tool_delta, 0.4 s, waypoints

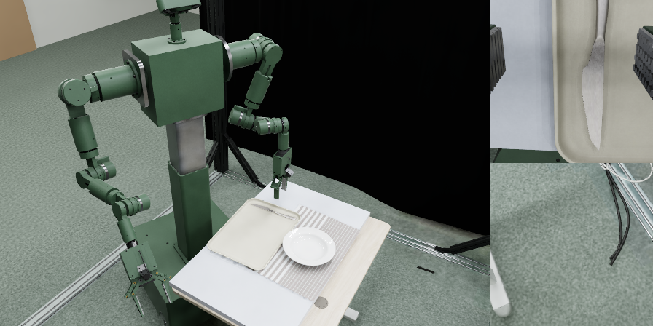R -279 1162 868, 38 71 -59, -85 2 -52, 85. L 155 1174 1487, 0 100 0, -52 0 -86, 63. Base. Camera 1282, 0 56 83, 100 0 0

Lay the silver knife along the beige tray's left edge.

done
